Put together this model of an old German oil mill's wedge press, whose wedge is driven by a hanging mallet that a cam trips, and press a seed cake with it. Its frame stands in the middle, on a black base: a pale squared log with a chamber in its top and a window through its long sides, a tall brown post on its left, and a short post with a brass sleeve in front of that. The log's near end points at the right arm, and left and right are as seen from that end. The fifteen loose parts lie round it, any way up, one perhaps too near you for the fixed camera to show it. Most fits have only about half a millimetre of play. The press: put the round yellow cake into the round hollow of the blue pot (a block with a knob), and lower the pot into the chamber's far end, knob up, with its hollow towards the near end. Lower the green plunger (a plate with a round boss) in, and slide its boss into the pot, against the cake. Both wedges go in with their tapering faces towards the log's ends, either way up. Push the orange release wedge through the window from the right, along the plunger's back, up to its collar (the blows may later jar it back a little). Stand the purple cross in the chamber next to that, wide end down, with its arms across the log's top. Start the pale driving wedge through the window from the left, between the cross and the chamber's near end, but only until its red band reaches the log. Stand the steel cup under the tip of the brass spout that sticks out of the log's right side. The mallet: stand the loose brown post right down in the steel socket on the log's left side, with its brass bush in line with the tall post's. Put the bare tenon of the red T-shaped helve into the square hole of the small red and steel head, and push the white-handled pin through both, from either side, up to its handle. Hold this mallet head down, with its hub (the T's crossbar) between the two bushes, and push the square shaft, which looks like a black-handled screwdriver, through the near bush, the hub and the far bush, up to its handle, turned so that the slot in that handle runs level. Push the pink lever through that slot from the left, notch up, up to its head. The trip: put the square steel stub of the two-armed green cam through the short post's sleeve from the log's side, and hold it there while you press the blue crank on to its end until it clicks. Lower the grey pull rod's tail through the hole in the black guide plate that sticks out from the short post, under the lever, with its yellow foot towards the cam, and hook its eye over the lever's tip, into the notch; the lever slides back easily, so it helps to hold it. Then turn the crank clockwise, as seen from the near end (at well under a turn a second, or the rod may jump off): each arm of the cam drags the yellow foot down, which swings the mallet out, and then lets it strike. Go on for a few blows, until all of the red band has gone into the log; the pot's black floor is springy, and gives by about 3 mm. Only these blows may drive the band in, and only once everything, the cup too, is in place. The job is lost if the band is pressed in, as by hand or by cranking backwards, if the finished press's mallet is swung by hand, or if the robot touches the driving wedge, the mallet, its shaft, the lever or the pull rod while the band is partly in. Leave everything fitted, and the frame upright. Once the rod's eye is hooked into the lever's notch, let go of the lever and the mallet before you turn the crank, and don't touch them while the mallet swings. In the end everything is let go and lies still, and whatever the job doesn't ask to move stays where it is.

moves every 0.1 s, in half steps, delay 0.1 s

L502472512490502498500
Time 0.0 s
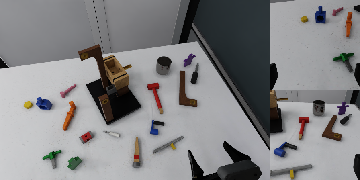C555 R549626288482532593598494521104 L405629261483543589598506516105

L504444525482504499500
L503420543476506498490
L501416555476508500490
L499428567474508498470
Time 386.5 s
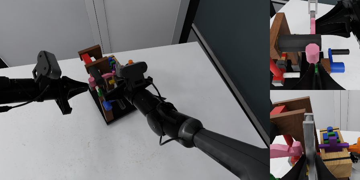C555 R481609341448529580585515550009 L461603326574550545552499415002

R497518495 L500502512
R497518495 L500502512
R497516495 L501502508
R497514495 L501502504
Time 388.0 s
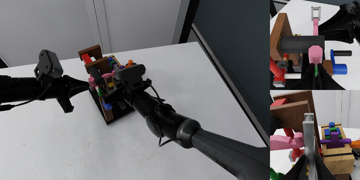C555 R480611340448531579585514551010 L462603327574550545553499415002

R502506500
R502506500
R500504502
R500504502
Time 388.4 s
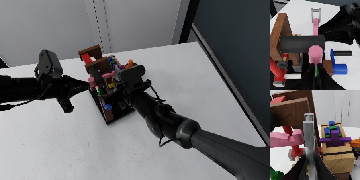C555 R481612340448532579585514551010 L462603327574550545553499415002

R500506500
R500506500
R500508500
R500506500
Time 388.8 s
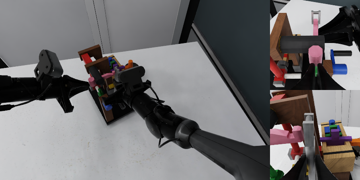C555 R480613340448532579585514551010 L462603327574550545553499415002

hold
hold
hold
hold
R500498502502502498491
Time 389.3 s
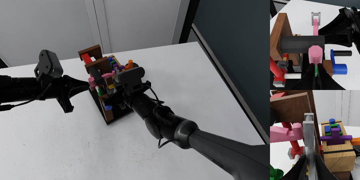C555 R480614340448531579585514551010 L462603327574550545553499415002

R500498500
R498496500503500494491
R498494500503500494491
R496494499503500494491
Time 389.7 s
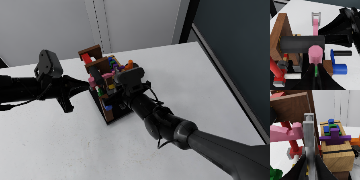C555 R480614340449531580586512550010 L462603327574550545553499415002

R494492499503500494491
R492494499505500493491
R492494497506500491491
R492494497503500492491
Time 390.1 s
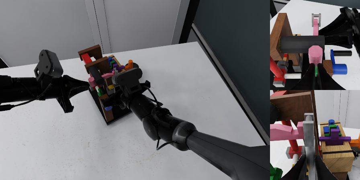C555 R480614340450531581586508550010 L462603327574550545553499415002

R494494499
R496496501
R498496502
R498496502
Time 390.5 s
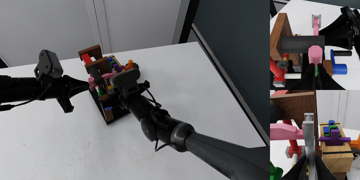C555 R479614339451531581586505550010 L462603327574550545553499415002

R498496500
hold
hold
hold
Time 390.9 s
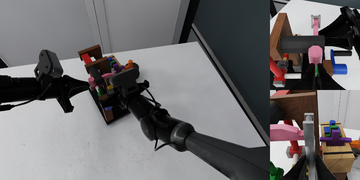C555 R479614339451532581586505551010 L462603327574550545553499415002

hold
R498498500502500498491
R496500497505500495491 L500500502
R494500497505500493491
R492500497507500493491
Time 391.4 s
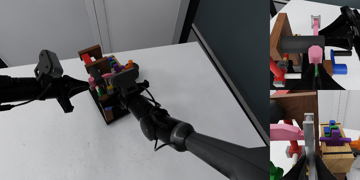C555 R479614339451532581586503551010 L462603327574550545553499415002

R494500497505500495491
hold
hold
hold
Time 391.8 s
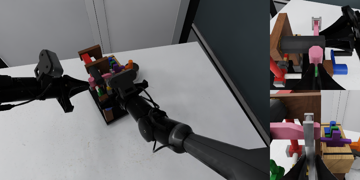C555 R478614339452532582586499551010 L462603328574550545553499415002

hold
R500504502 L493500495
R500506502 L487500492
R500506502 L487500492
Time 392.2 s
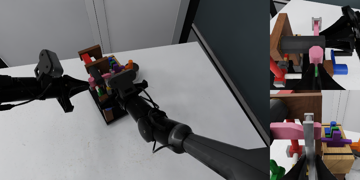C555 R478614339452532582586499551010 L462603328574550545553499415002

R500506500 L484500489
R500508500 L482500485
R500510500 L483498483
R500512498 L489494482
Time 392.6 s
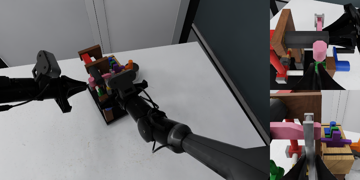C555 R478614339452531582586499551010 L459604328573551546554499416002

R500514498 L494492485
R500514498 L498492486
R500516498 L498494488
R502514498 L498494488
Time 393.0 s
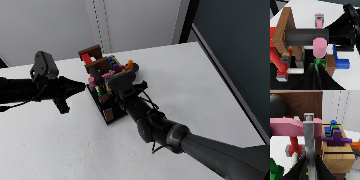C555 R478615339452531582586499551010 L458604327573551546554499416002

R502510498 L498494488
R502508500 L500494490
R502506500 L499496494
R502506498
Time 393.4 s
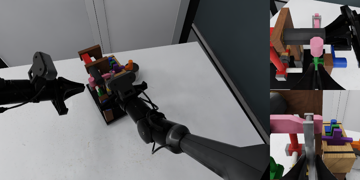C555 R478616339452531582586499551010 L458603326573551546553499415002

R502506498
R502506500
R502506500
R502504500
